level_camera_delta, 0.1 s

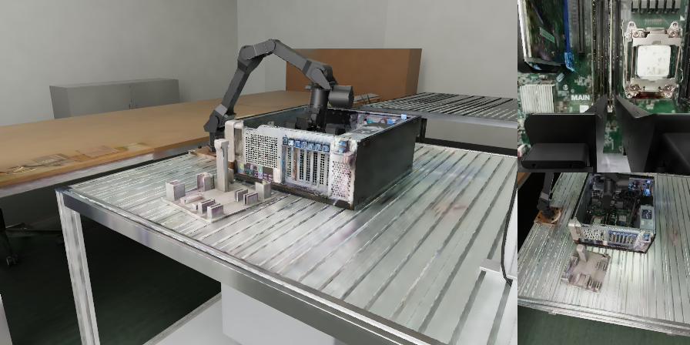R 167 309 1190, -13 98 -17, -78 1 63, 9. Camera 373, 0 30 95, 100 0 0

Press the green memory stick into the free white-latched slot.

R501494501500499500501
